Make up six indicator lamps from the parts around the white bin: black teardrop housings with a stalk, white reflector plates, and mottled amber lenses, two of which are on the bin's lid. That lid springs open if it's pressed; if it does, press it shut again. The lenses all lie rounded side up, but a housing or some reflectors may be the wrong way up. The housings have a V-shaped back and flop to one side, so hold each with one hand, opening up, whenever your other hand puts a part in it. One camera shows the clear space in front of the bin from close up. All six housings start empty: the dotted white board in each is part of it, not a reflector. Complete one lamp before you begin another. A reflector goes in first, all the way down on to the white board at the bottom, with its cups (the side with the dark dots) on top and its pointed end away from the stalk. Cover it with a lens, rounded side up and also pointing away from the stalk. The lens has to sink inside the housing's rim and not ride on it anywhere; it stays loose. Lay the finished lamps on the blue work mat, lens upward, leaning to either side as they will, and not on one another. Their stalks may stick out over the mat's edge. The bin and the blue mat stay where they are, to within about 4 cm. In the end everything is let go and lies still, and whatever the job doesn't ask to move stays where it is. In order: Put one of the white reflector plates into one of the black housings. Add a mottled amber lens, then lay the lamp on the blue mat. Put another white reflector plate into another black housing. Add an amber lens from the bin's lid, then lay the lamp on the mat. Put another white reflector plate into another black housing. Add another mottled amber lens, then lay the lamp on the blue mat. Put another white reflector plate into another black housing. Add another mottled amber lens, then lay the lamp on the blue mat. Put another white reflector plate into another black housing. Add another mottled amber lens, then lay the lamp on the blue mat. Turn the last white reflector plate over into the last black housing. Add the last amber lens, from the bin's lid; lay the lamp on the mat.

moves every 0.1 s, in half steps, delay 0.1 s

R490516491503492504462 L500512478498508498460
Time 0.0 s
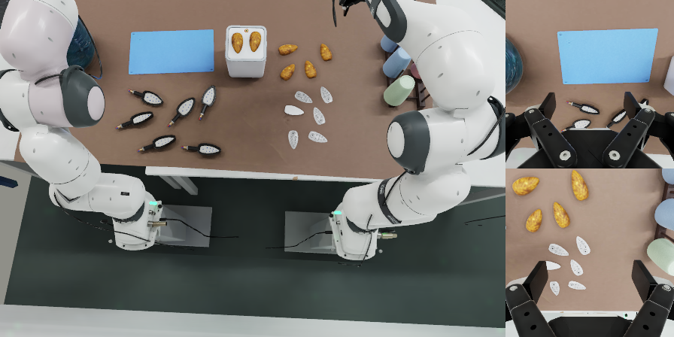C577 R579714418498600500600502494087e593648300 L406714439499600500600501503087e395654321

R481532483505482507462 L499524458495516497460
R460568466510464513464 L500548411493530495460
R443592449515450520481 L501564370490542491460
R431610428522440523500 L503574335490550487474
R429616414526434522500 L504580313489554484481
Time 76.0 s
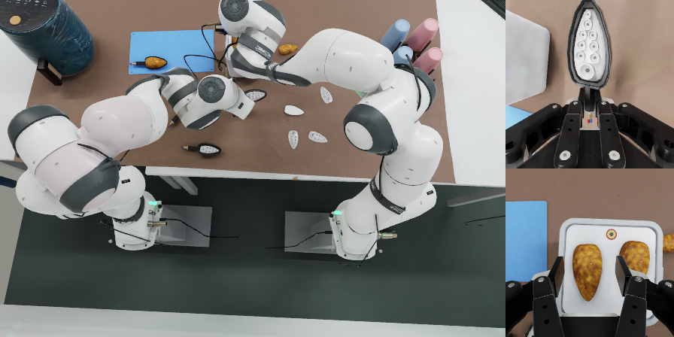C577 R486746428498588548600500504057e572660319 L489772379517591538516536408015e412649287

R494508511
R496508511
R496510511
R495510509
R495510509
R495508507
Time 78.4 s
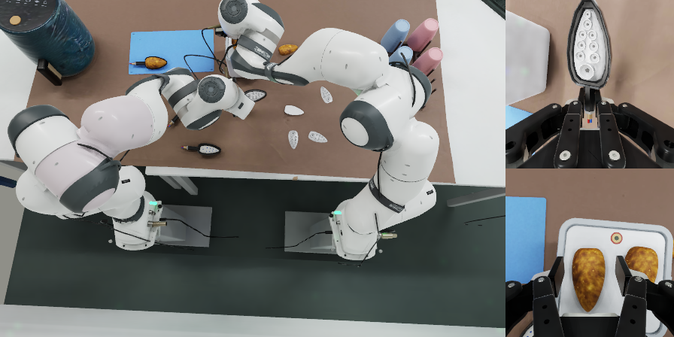C577 R485751430497588548600498508057e571663321 L489772379517591538516536408015e412649287

R499514496
R499510496
R499508496
R499508496
R499508496
R499508496
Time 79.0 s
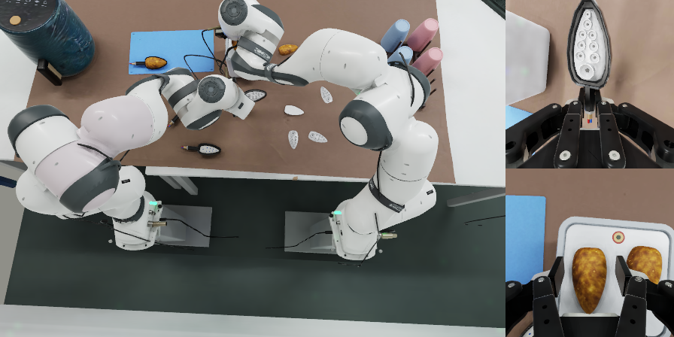C577 R485753430497588548600499508057e571663322 L489772379517591538516536408015e412649287

R502506498
hold
hold
hold
hold
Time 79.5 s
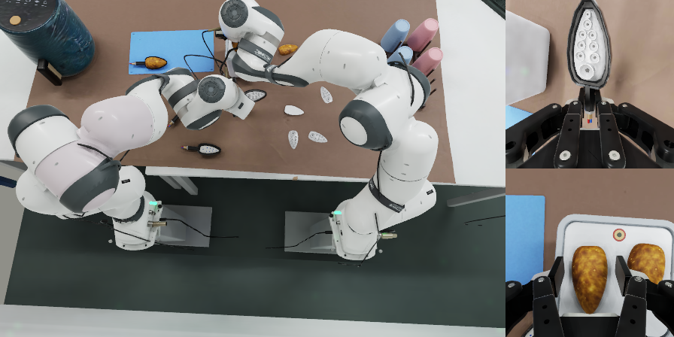C577 R485754429497588548600500507057e571663322 L489772379517591538516536408015e412649287

R500500500
R500502500
R500506500
R500508500
R500506500
R498506500
R498504500
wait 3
R498502502500500500460
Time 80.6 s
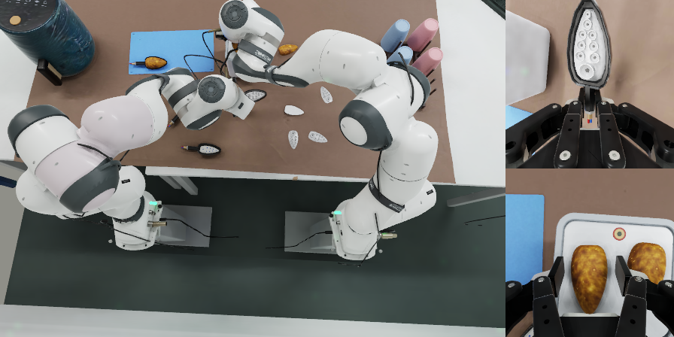C577 R485754429497588548600500507057e571663322 L489772379517591538516536408015e412649287

R498502502500500500460
R498500502500500500460
R498500500500500500460
R498500500500500500460
R498500500500500500460
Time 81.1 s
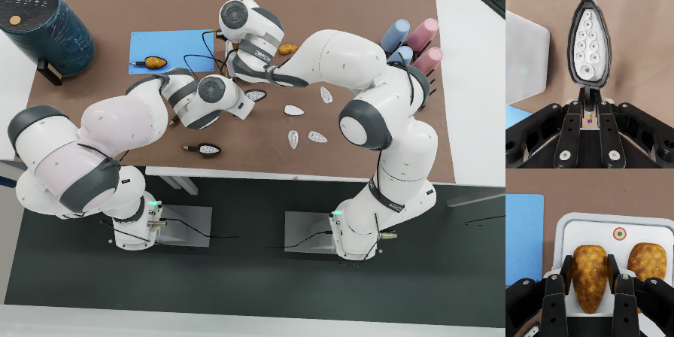C577 R485755429497588548600500507040e571663322 L489772379517591538516536408015e412649287

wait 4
R500478500
R502458500
R513442482496482499490
R528432459491468495490
R551450425485442492490
R572472397482426491490
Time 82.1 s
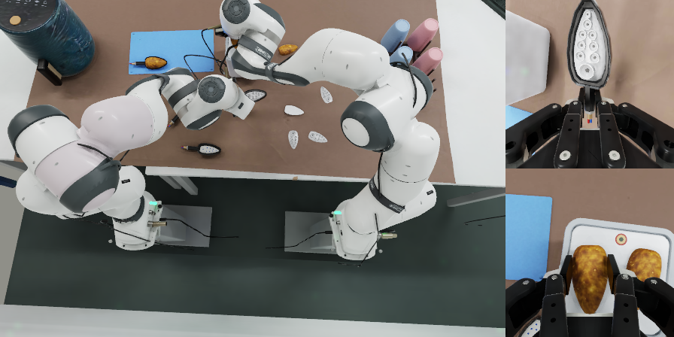C577 R485749429493588547599499516040e573661320 L489772379517591538516536408015e412649287

R587492378484414490490
R591504376487416492490
R577506398493436493490
R571506403497440496490
R554504422500454498490
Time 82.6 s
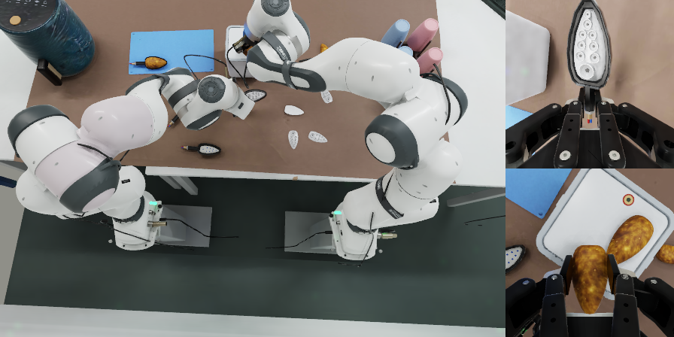C577 R495748413477593530580500560040e582653308 L489772379517591538516536408015e412649287

R557504416498446500490
R550502431500458500490
R556502424500448502490
R550500433502458502490
R558502420502446502490
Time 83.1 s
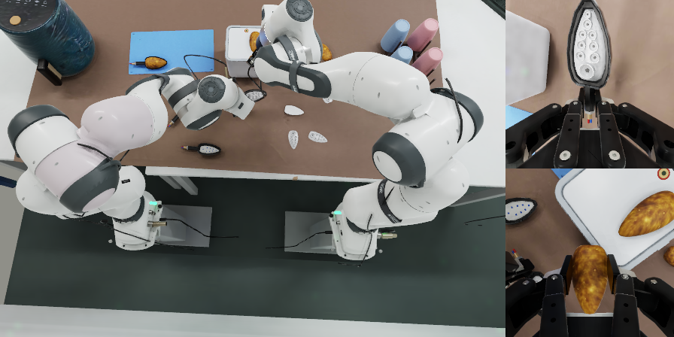C577 R501749404469592522561502579040e583649299 L489772379517591538516536408015e412649287

R551500431502458502490
R561500415503444506490
R569500402504432510490
R572502393506424513490
R569498391509426515490
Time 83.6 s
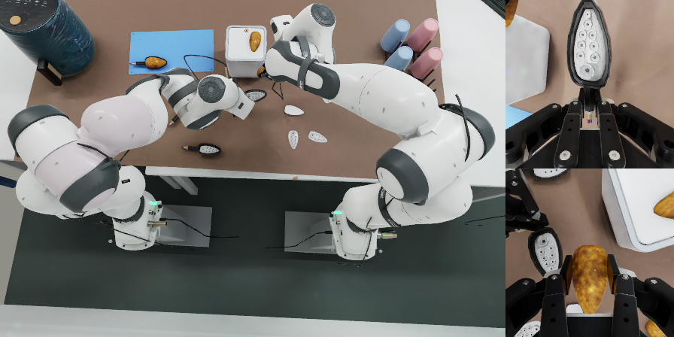C577 R510752392459591508527503596040e585647289 L489772379517591538516536408015e412649287

R548500411508446513490
R529502428506464511490
R512504449504478510490
R502504461503486508490
R499500472501492508490
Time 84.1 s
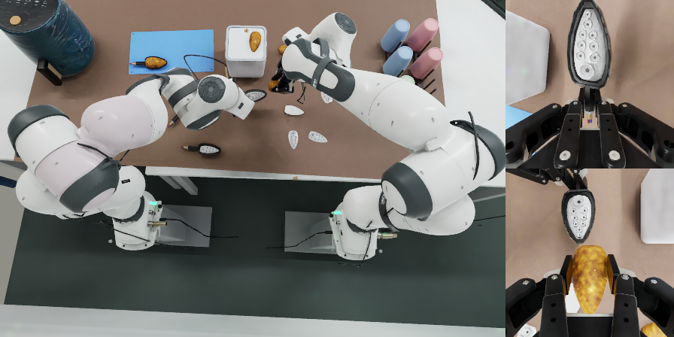C577 R518754382454589499499500600040e587646282 L489772379517591538516536408015e412649287

R498494476501494506490
R499490480501496506490
R499490480501496506490
R499490482501496506490
R499490482501496506490
R499490482501496506490
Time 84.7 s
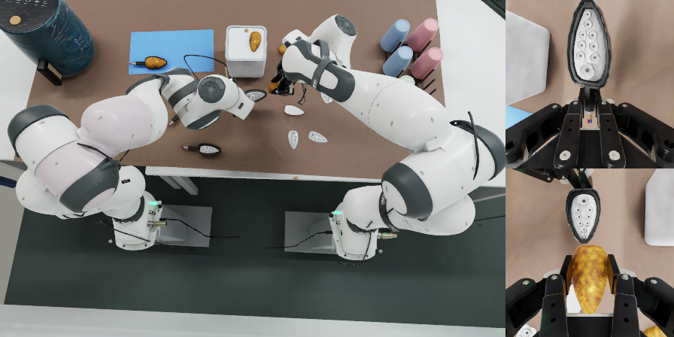C577 R518755381454589498497501600040e587646282 L489772379517591538516536408015e412649287

R501490484
R502492489
R503496493
hold
hold
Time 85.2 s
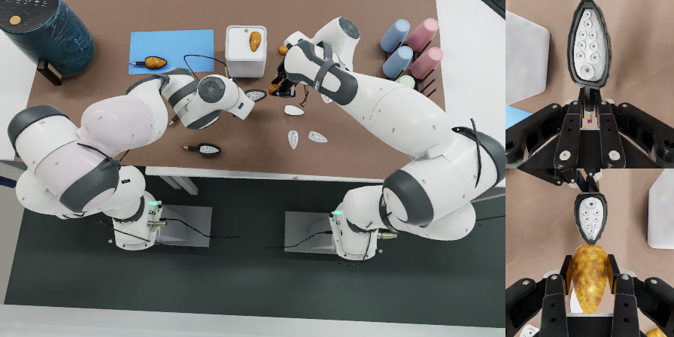C577 R518754378451587498496500600040e587646278 L489772379517591538516536408015e412649287

R498502502
R497502505
R497502505
R497502505
R497502505
R497502505
R497502505
R497502505
R485502505501500492490
R472504505500500486490
R458504505500500476490
R446506507501500467490
R439506510502500465490
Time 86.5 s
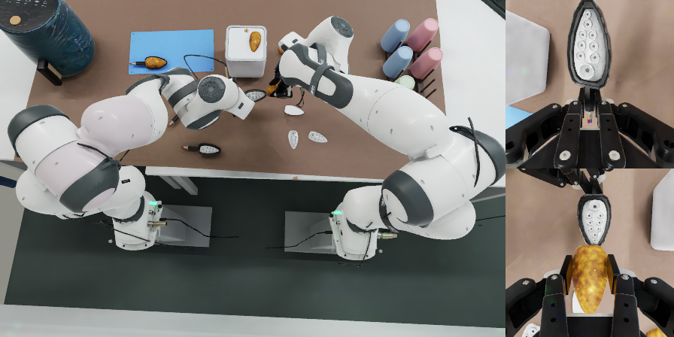C577 R516754377455589497495500600040e587646279 L489772379517591538516536408015e412649287

R437506512502500465490
R434514515503500471490
R432522515502502477490
R433532513500502486490
R436540515501502492490
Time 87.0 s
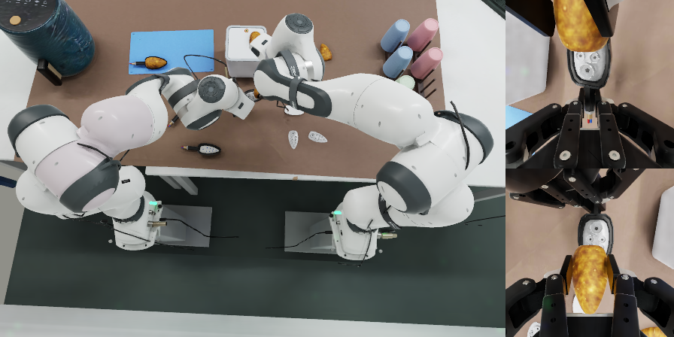C577 R505756376475597498493500600039e583647287 L489772379517591538516536408015e412649287

R450540516
R464538516
R476528516
R484520515
R486510512504504499490
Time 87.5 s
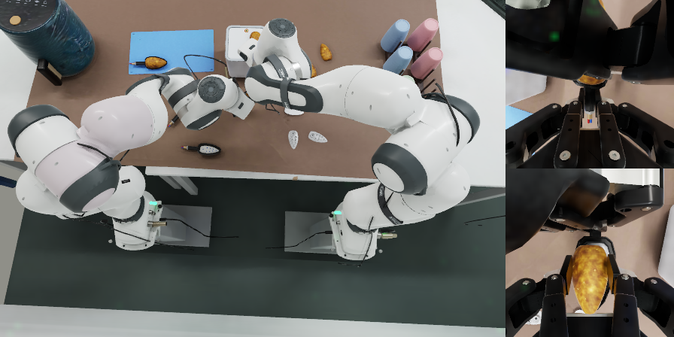C577 R499762377476597496493502600039e582649296 L489772379517591538516536408015e412649287

R489504510504504497490
R489504510504504497490
R489504510
R489504510
R489504510
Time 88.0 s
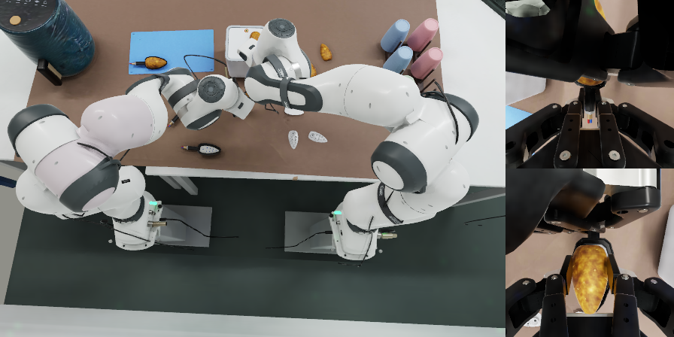C577 R498763377476597496493502600039e582649297 L489772379517591538516535408015e412649288

R491502508
R493502507
R499500504
R501498504
R502498502
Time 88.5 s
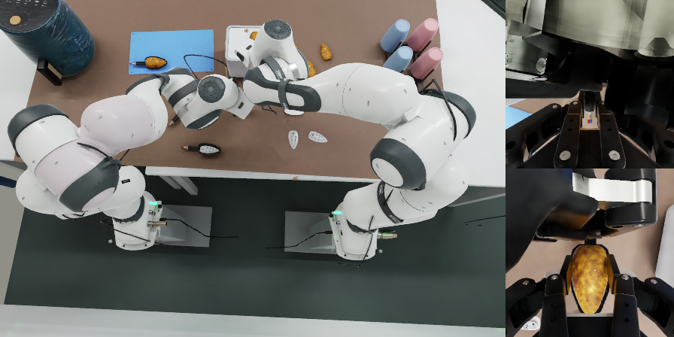C577 R497764378477597498494501600039e581649298 L489772379518591538516536408015e412649288

R504496501
R504498501
R504498501
R504498499
R504498499
hold
hold
R502500500
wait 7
R502498500
R504496499
R504498499
R504498499
R504498497
R504496497
R502498498
R504498497
R504498497
R504498497
R504498497
R504500497
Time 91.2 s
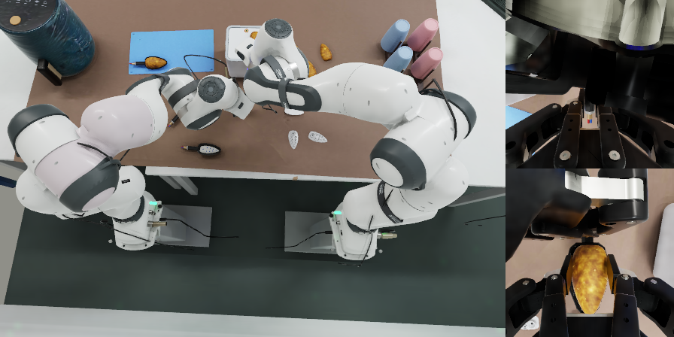C577 R497763379477597498495500600039e581649298 L489772379518591538516535408015e412649288

R503500495
R501502496
R502502498
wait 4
R500496498
R497494496
R497498496
R497502496
R497504496
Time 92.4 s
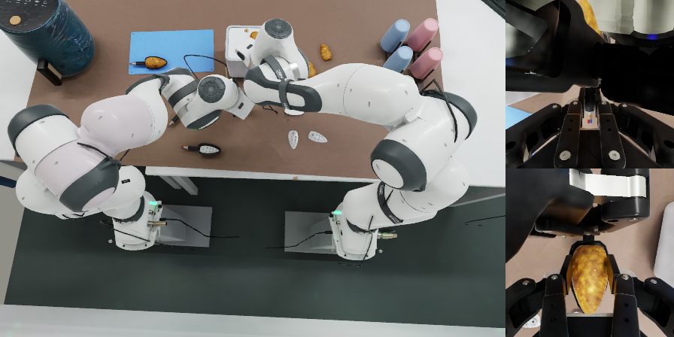C577 R497763378477597498494500600039e582649298 L489772378518591538516535408015e412649288

R498504498
R496502499
R496502499
R494500501
R494500501
R494500501
R494500501
R494500501
R494500501
R494500501
R494500501
R494500501
R496500501
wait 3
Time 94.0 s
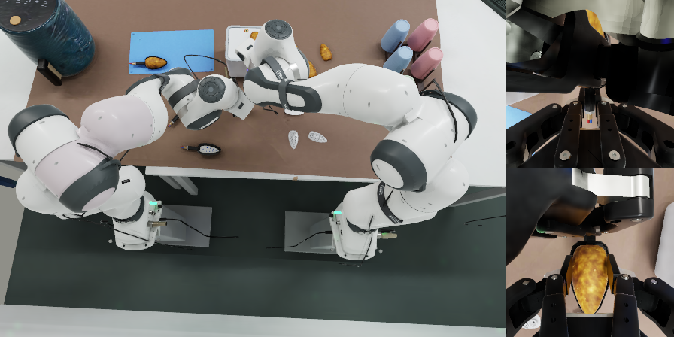C577 R497763378477597498495500600039e582649297 L489772379517591538516536408015e412649288

R498502500500500500515
R498502500500500500515
R498502500500500500515
R498502500500500500510
hold
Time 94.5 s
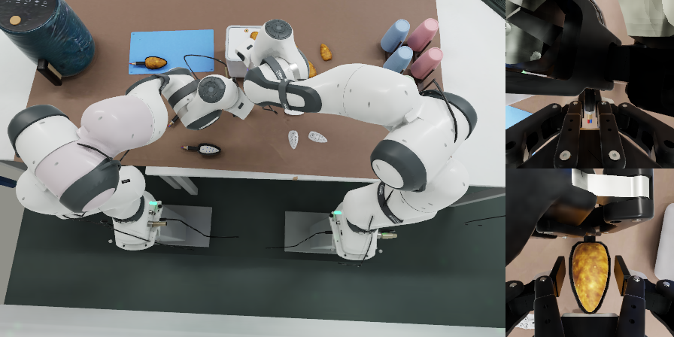C577 R497763378477597498495500600055e582649297 L489772379517591538516536408015e412649287

hold
R498482500
R496464499
R531436501
R567412501
R608418501 L504500499493504493490
R632432503 L506502499485506484490
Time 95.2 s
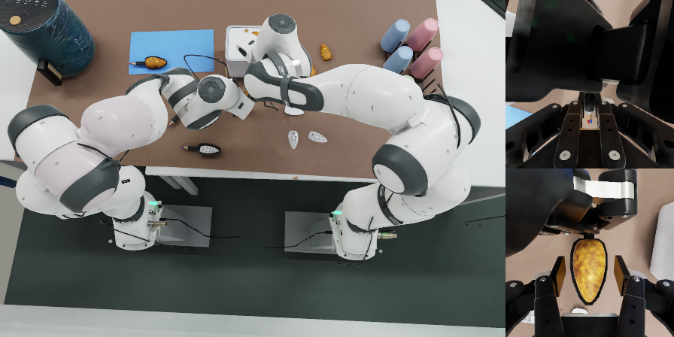C577 R499757379475597498494501600054e582648294 L489771379517591538516536408015e412649287

R621462496 L510504496476512478490
R587484490 L511514494473516474490
R564496485 L513526492467520471490
R542498485 L516534489467518473490
R537496488 L521536492462520468490
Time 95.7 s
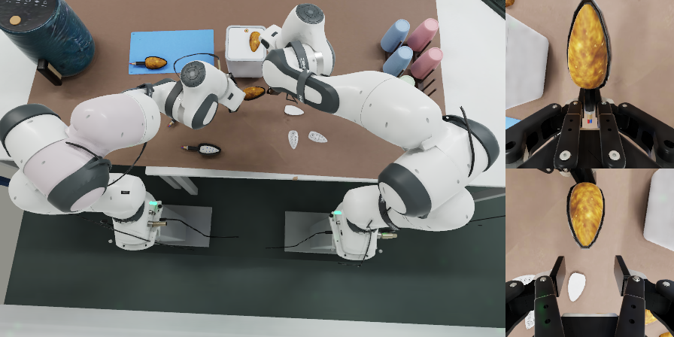C577 R514751380476597499494500600054e585646283 L488768378532591526514523404015e408648288

R535494490 L530532497457522462490
R531492491 L529528503462520466490
R527492492 L526528512469516473490
R525490492 L523528515479510481490
R523490490 L518530511484508486490
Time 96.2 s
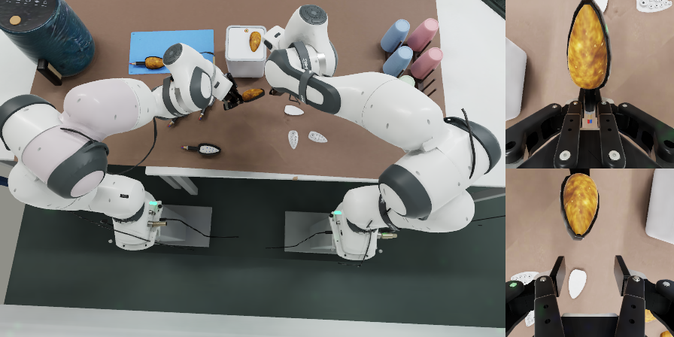C577 R516752380476597499494500600054e585646283 L490769376550586504505501400015e406648293

R523490490 L514528510489504492490
R523492490 L508528511491502493490
R519492493 L506526511493502495490
R513494494 L504526512493502495490
R506496497 L504524512493502497490
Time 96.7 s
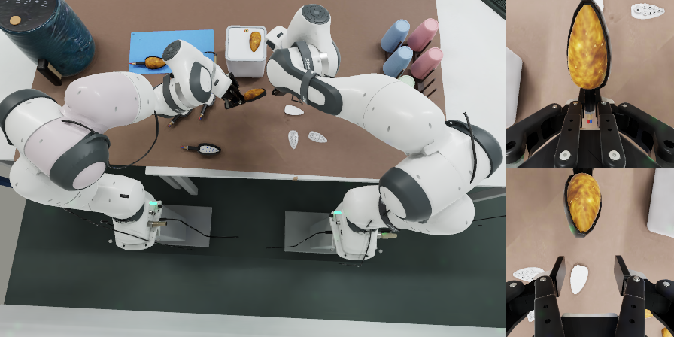C577 R518751379477597498494500600054e585646281 L492770376553585500503498400015e406648297

L503522508493500497490
L505516503
R498504500 L504508499
R496504501
R496502503 L499494496
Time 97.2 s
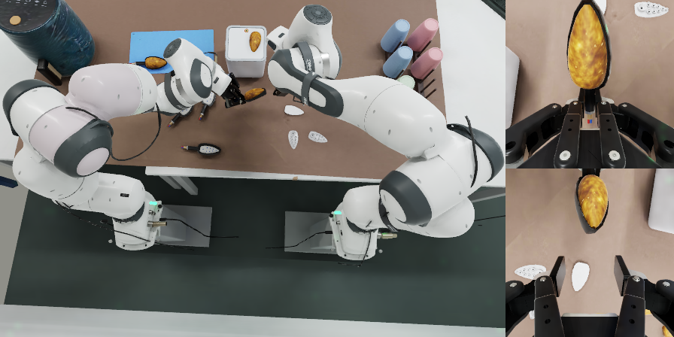C577 R519750379477597499495500600054e585646279 L492774378555584497503494400015e406649303

R496502503 L497494496
R496502503 L497494496
R496502503 L497494496
R496502503 L495494497
R496502503 L495494497
R496502503 L494494499
R496502503 L493496497
R496502503 L493498497
R497502505 L493500495
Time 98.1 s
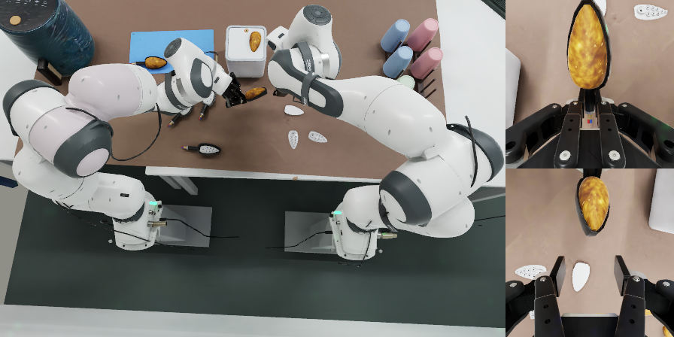C577 R519750378477597498494500600054e585646279 L493773378555583497503495400015e406649302

R499502504 L493502495
R499500504 L495502495
R497500505 L497502496
R496498503
R496498503
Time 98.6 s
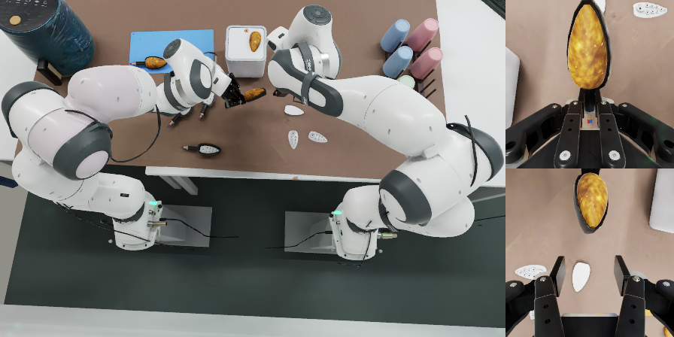C577 R519751378477597498495501600054e585646280 L492773377555584497503495400015e406649301

R496498503
R496498503
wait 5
L479496509501500504490
L456492517501500508490
L410484531501502516490
L369480540500502524490
L338478553501502528490
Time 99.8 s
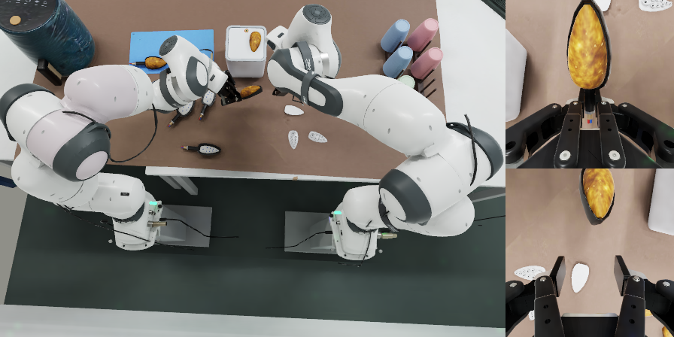C577 R519750379477597498494500600054e585646280 L488772379553585498504495400015e406649300

L326478561501502530490
L327486569501502532490
L332492576501502532490
L340498587499502531490
L348502596499502529490
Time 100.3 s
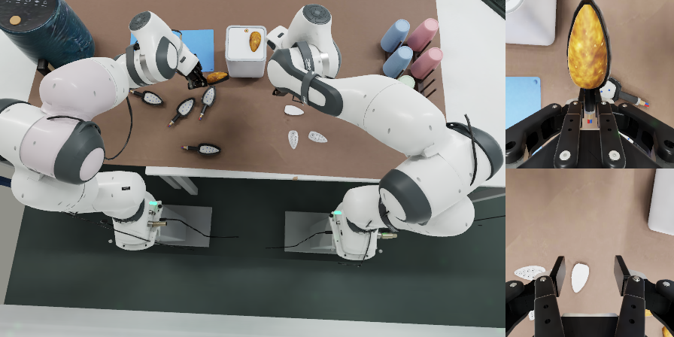C577 R519750379477597498494500600054e585646280 L454768393535594500505498400015e402648296

L351506605497502529490
L354514613497504529490
L355522617494504527490
L356526621494504527490
L352530624494502525490
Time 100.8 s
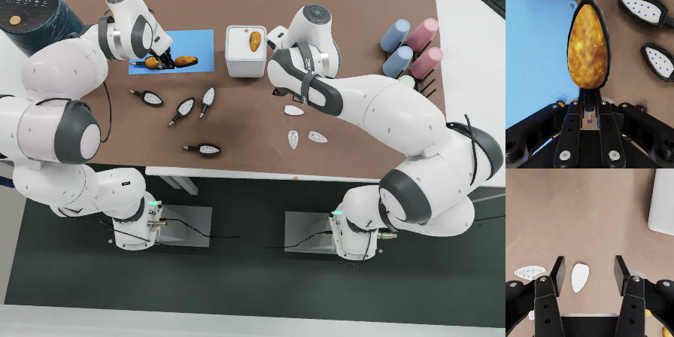C577 R519750379477597498494500600054e585646280 L424766410515599502506501400015e397649303

L352530626494502527490
L354536621494502527490
L357542619494502527490
L396576592495502519490
L432610568494502513490e479556607
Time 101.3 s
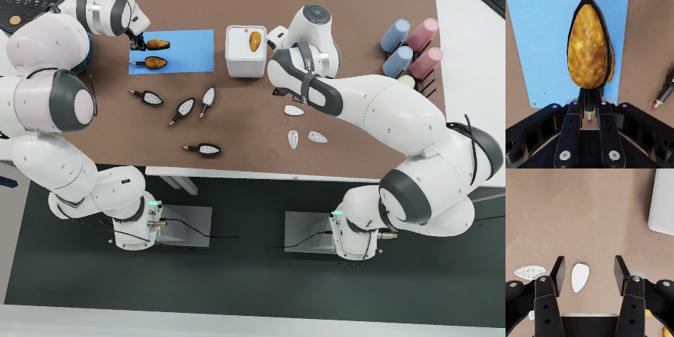C577 R519750379477597498494500600054e585646280 L397767428498600502506502400015e391653318

L467616544495502507490e488550589
L485608533497504507490
L492580528499506506490
L492556524501504506490
L490540524501504506490
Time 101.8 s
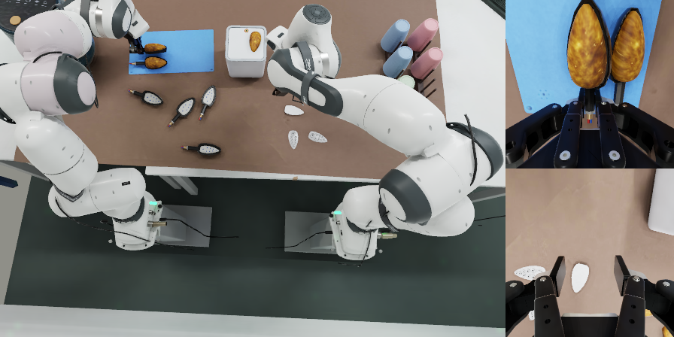C577 R519750379477597498494500600054e585646280 L392781432497600500507500400015e388659328

L487532522501504506490
L487532520501504506490
L489534520501504506490
L489534520501504506490
L489534520499504506490
L489534518499504506490
L489534518499504506490
L491532518501504506490
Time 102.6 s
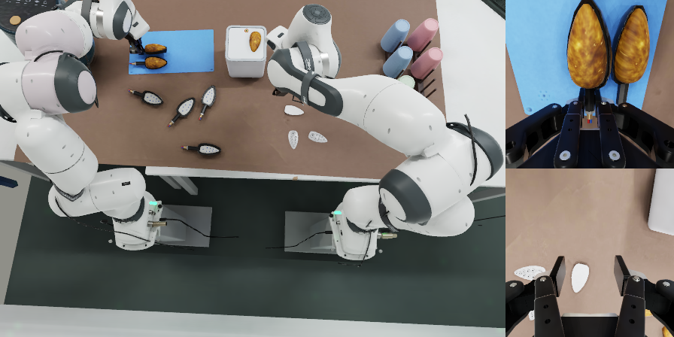C577 R519750379477597498494500600054e585646280 L391783433496600500506500400015e388659329

L496524515
L498512511
L499500504
hold
hold
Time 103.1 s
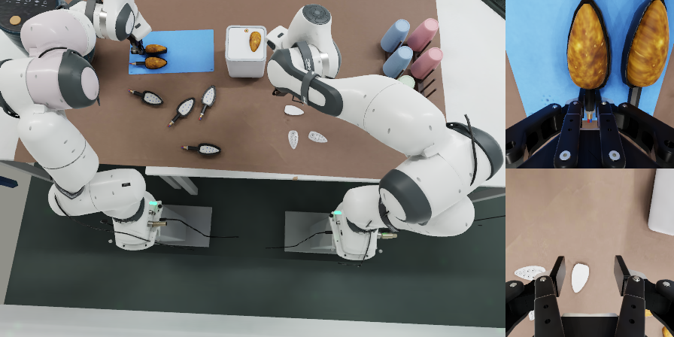C577 R518750379477597498494500600054e585646280 L391786435494600501505501400015e388661333

hold
hold
L500498498500500500515
L500498498500500500515
L500498498500500500515
L500498498500500500507
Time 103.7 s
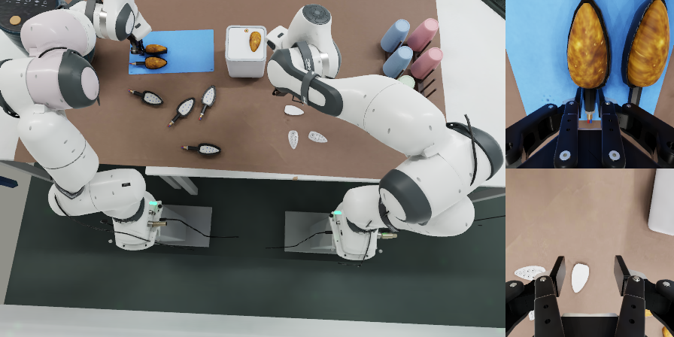C577 R518750379477597498494500600054e585646280 L391786435494600501505501400026e388661333

R509508490500516498495 L500474498
R515516481501530496495 L502450498
R530532461503562493495 L502416488500486498500
R545544438505586491500 L504388473497474496500
R558548422509604490500 L507402446499438492500
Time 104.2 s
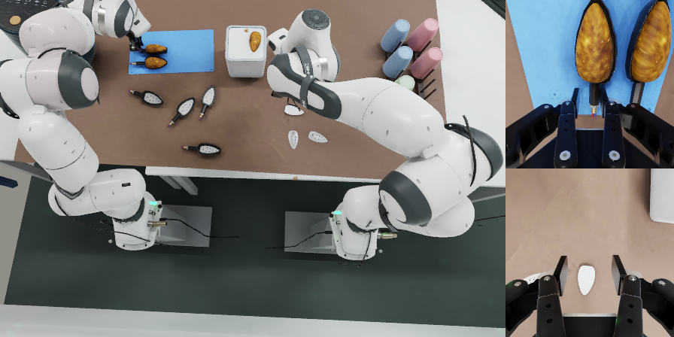C577 R519752378477597500508502600049e585646280 L390783437494600502506502400030e388661332

R569548412511612492500 L512428423498408490500
R575548411515618495500 L511460405498386488500
R581548416518620499500 L511482393498376486500
R587548423521620503500 L510490389496372487500
R590548429523620506500 L510488391496370487500
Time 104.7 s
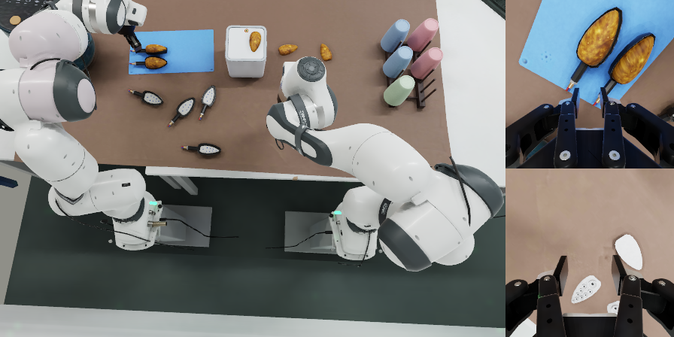C577 R524764361487598517576499565049e583649258 L390772428497600499565501424030e390655322

R587548439526610508500 L513486394496370488500
R581550450526600508500 L513484396496370488500
R564546471521568505500 L513484396494370489500
R547542488517542503500 L513484396494370491500
R529530501511520502500e477516482 L511486397492370491500
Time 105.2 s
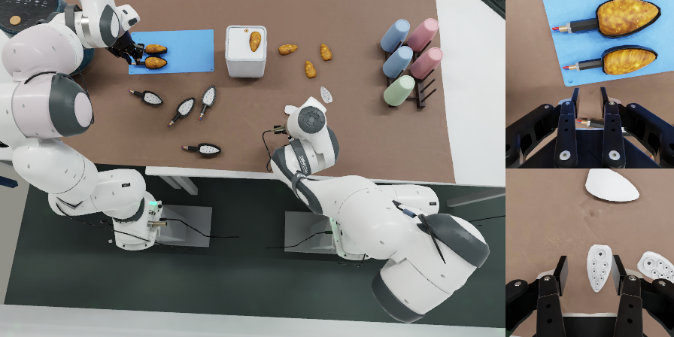C577 R534775350497595531599499512049e580657239 L391772415503600495599497491030e391651313

R517522505506510501500e477508498 L514486398490370491500
R511512508502506502500 L512486399489370492500
R508506509 L510486399487370492500
R507504507 L507496408487386494500
R505504507 L508506416489400494500
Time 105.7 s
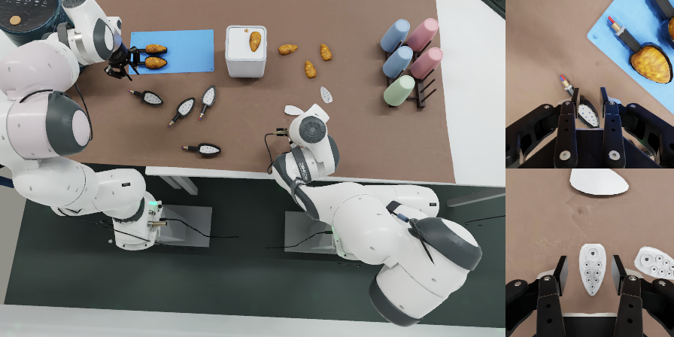C577 R537779349499594535600500504049e578658237 L391772400510599493567498574030e393648301

R505504507e483508495 L510518436493434495500
R505504507e481510493 L511528454497460494500
R505504507 L513526469501480496500
R503498508 L513520480501490496500
R499494504 L514512484501494496500
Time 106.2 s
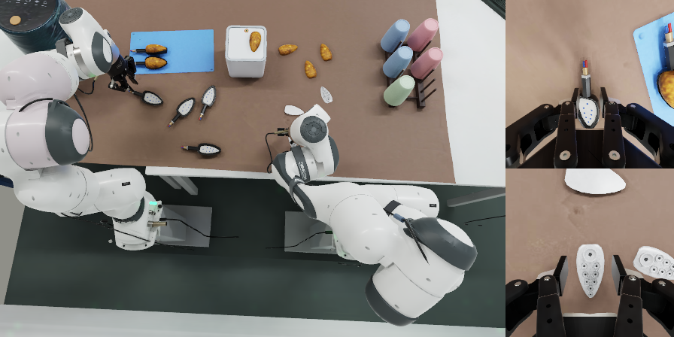C577 R538780350499594535600501502049e577659237 L391776392513599493537502593030e393647296

R496492503 L514506488501496494500
R494494501 L513502490501496494500
R498494500 L513502490501496494500
R500496500 L513502490
R502496500 L513502490
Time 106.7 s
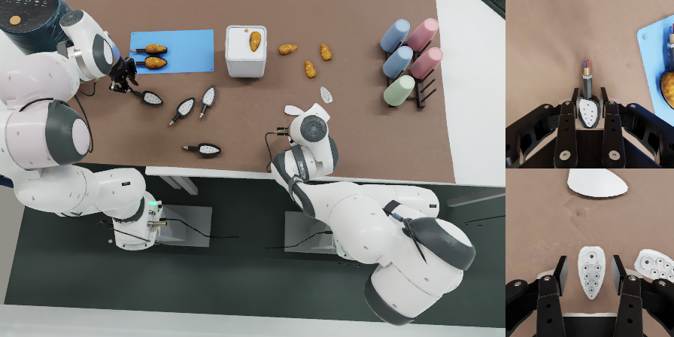C577 R537780350498594535600501503049e576659237 L391777391514599493536502593030e394647296

R504498499 L509502490
R504500497 L505500491
R504500497 L501496494
L499494496
L500494498
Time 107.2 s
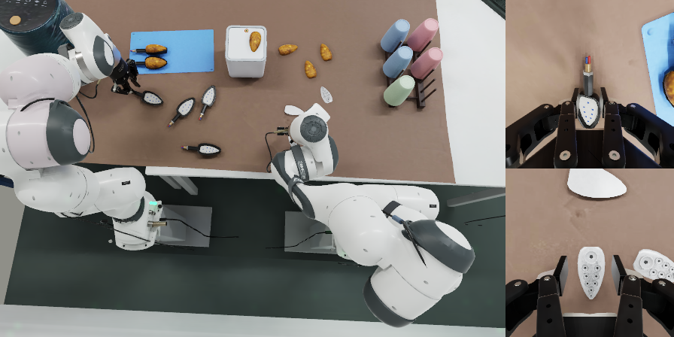C577 R537779350498593536600501503049e576660236 L393778391516598493534501594030e394647296

L500494498
L500494498
L502496498
hold
hold
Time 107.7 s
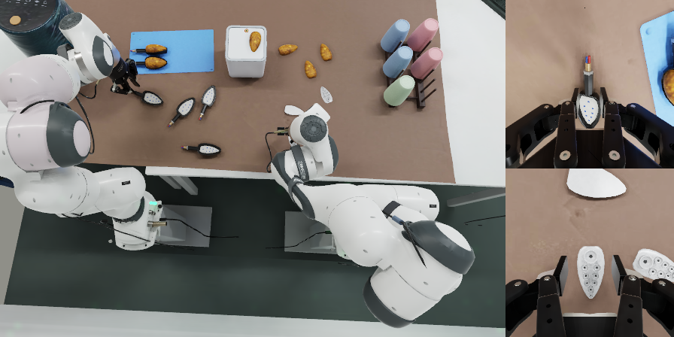C577 R537779350499593535600500503049e576660236 L392777390516599494535500594030e394647295

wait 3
R502516500 L500516500
R502530500 L502532500
R502538500 L502544500
R498544500 L503554504
R494540499e480476554 L503550508
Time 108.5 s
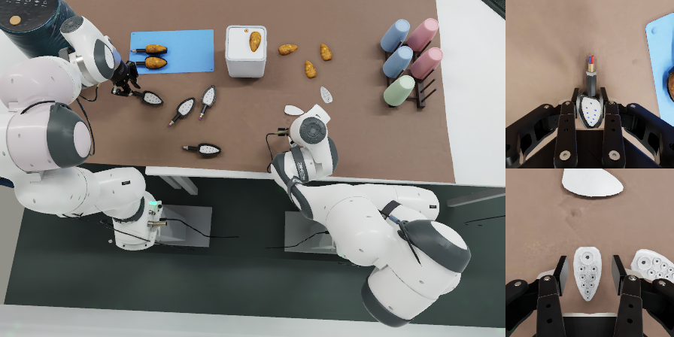C577 R538781350500593536600499502049e575660236 L393778389516599494535500594030e394647295

R489534498e484478551 L502544510
R489526498 L502534512
R486518498 L502528512
R484516499 L502522512
R484514499 L502522512
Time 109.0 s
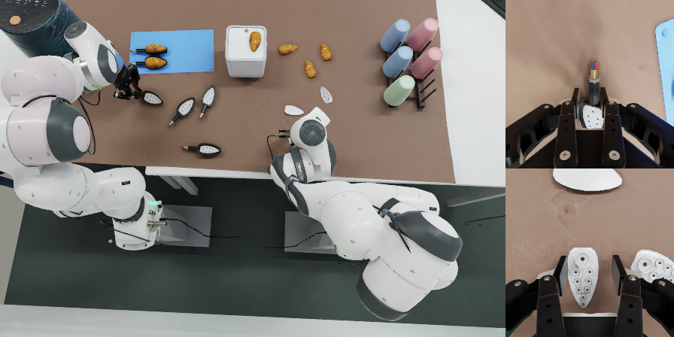C577 R540785350501593536600498502049e572659240 L392783389516599494535500594030e394647298

R484514499 L502520512
R484512499 L502520512
R484512499e496488527 L504518512
R484510499 L504518512
R484510501 L504516512
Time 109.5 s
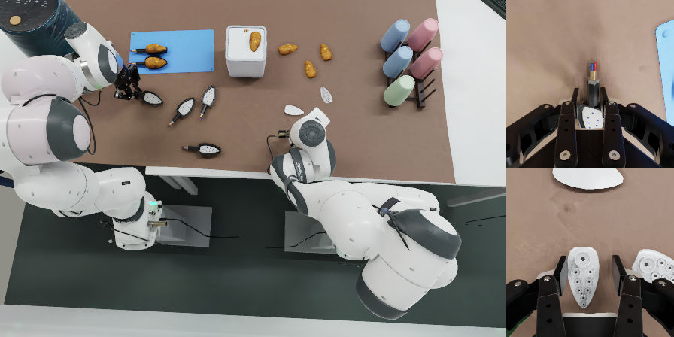C577 R540786350501593536600498502049e571659240 L392784389515599494535500594030e393647298

R484506501 L504512512
R486506498 L504504512
R489504498 L504498510
R496502499 L501494506
L500494500
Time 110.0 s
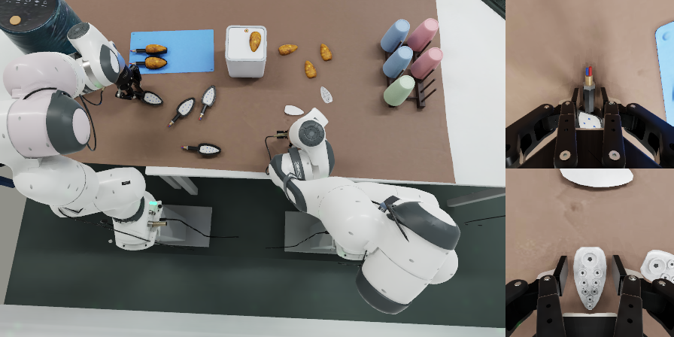C577 R537787350499594535600500503049e571657243 L393787390516598493535501594030e393648302

L499496496
R502496502 L499496494
R502496502 L499496494
R502496502 L499496494
R502496502 L499496494
R502496502 L499496494
R502496502 L499496494
R502496502 L499496496
R502496502 L499496496
